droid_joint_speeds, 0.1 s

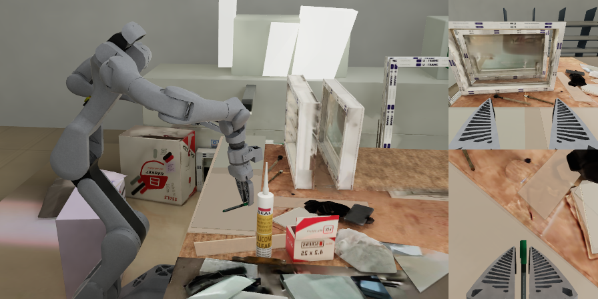R joints 29 -49 -97 -106 115 -59 -36, 469 -116 28, 16 14 -98, 64 -77 -1, 26. L joints 129 -3 -8 -164 -5 16 -5, 340 257 207, 94 0 -35, 0 -100 -1, 119. Camera 544 -1768 840, -9 93 -34, 100 10 0

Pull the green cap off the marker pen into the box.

[0.00, -0.01, 0.00, -0.01, 0.00, 0.00, 0.00, 0.77, 0.00, 0.00, 0.00, 0.00, 0.00, 0.00, 0.00, 0.01]
